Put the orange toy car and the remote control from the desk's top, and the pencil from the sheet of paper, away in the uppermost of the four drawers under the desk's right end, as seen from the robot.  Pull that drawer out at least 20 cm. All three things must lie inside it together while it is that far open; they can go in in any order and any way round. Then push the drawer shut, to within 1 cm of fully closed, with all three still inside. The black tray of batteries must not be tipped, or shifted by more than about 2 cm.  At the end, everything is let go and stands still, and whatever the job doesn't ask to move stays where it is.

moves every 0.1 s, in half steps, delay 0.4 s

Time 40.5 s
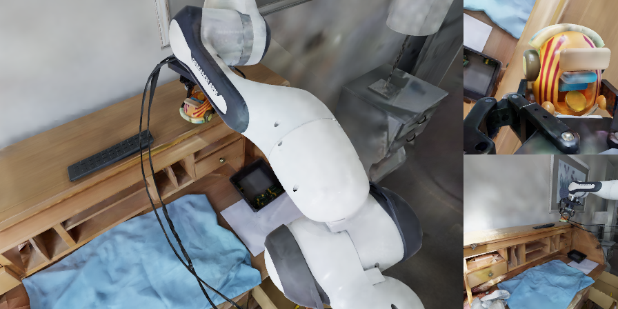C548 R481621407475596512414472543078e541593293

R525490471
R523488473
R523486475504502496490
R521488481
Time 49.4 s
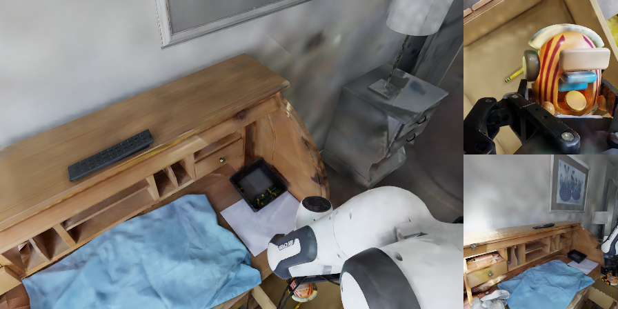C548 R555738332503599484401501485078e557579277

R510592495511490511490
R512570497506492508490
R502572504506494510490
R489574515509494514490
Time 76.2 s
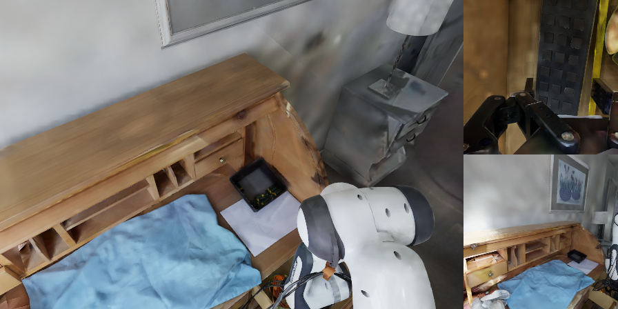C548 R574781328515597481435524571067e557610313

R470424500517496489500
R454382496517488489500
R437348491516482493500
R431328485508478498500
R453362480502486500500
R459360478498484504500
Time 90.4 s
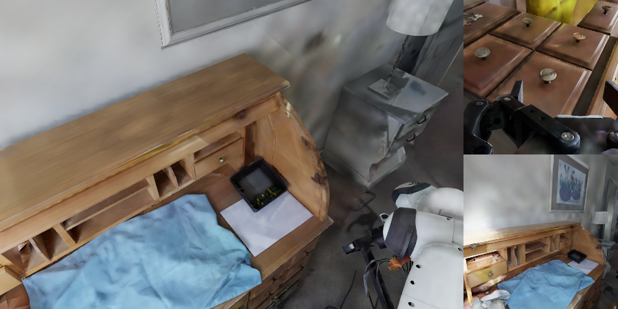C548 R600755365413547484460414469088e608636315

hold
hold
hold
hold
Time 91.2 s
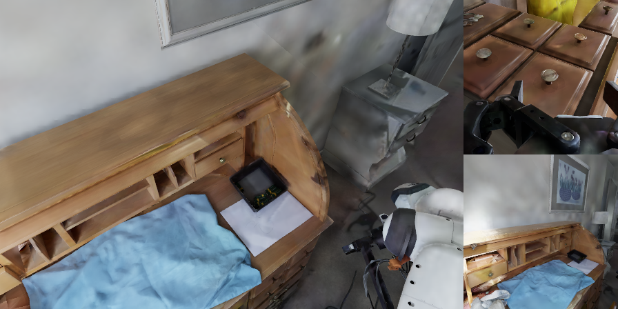C548 R600756365413547484460414469088e608637315

hold
hold
hold
hold
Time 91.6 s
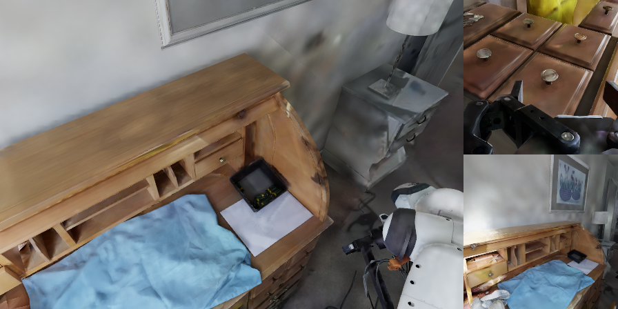C548 R600756365413547484460414469088e608637315

done
